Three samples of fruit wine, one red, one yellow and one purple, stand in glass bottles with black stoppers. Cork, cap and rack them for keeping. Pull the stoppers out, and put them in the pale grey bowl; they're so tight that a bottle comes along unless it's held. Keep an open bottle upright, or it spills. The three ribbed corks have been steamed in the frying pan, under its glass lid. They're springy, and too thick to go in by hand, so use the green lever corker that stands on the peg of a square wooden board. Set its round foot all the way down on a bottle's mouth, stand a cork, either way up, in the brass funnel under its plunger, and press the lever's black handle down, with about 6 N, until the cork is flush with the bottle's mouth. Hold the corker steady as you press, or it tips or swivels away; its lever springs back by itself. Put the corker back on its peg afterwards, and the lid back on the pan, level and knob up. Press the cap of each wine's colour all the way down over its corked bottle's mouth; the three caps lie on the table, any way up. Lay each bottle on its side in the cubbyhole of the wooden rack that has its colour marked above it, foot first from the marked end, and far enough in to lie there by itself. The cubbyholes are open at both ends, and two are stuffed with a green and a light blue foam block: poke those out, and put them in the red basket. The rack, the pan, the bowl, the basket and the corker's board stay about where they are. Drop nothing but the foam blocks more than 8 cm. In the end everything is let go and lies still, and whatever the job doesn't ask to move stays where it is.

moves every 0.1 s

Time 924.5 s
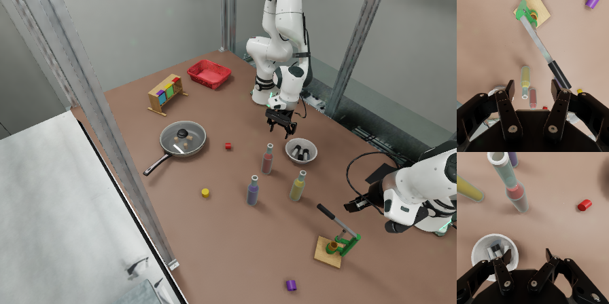C550 R561749488492599490422500562084e562608584 L603693354481593533411498455061e724608378

R405488509503528492500 L540578444519508506500
R407488509502528493500 L536583453524507509500
R408488508501528493500 L529583462527505511500
R409487505501528494500 L524581468529504511500
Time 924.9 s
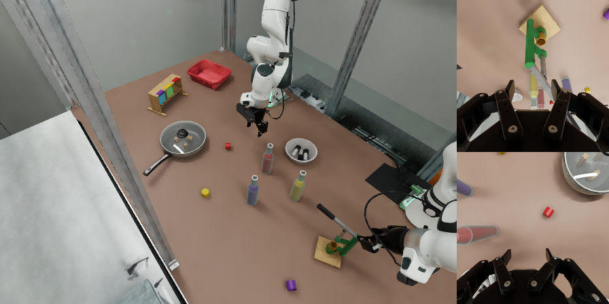C550 R530747493494600496445500583084e558608585 L616715340476581554408499460061e714609374

R409487502500528494500 L516572475528503511500
R409489499499528494500 L509564479526502511500
R408492497499529495500 L500553484522502510500
R407496496499530495500 L495545489520502509500
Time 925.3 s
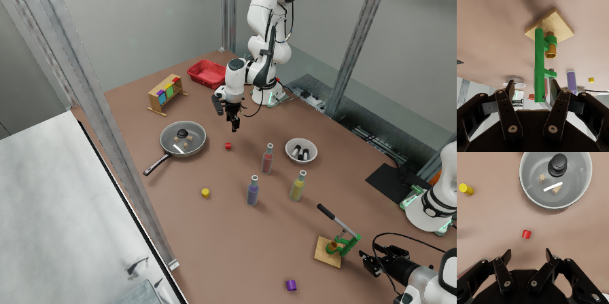C550 R501743497495600497472501596084e552609583 L622733336470562572408501460061e691615367

R405498495499530495500 L490535497515502508500
R402498495499530496500 L487528503512501507500
R403499494500529496500 L486518506508500507500
R404499494500528496500 L487510507506500506500
